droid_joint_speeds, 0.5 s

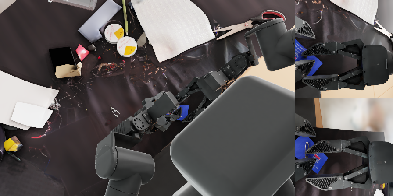R joints -22 -66 81 -108 -21 -10 22, 190 -70 16, -2 83 -56, 100 0 -4, 46. L joints 2 29 -50 -123 -26 41 -52, 220 -68 22, 1 -67 -74, -100 2 -4, 46. Camera 138 91 1028, 14 -11 -98, -60 -80 0

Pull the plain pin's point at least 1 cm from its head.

[0.00, -0.05, 0.00, -0.08, 0.00, 0.02, -0.02, 0.58, 0.00, 0.00, 0.00, 0.00, 0.00, 0.00, 0.00, 0.58]
